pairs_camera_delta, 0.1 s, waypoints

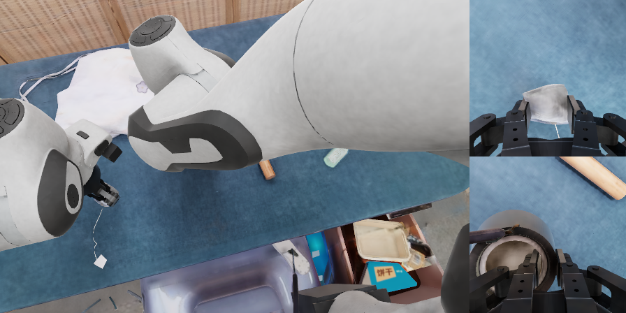R -64 -16 689, 14 47 87, 78 48 -39, 16. L -284 82 654, -1 39 92, 86 48 -19, 34. Camera 747, 1 -38 -92

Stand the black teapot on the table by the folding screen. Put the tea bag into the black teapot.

R: position x=-32 y=+18 z=+48 rotation rx=-0.9 ry=+0.1 rz=+0.3 grip=-16 | L: position x=+0 y=+0 z=+1 rotation rx=-0.2 ry=-0.1 rz=+0.1 grip=-34
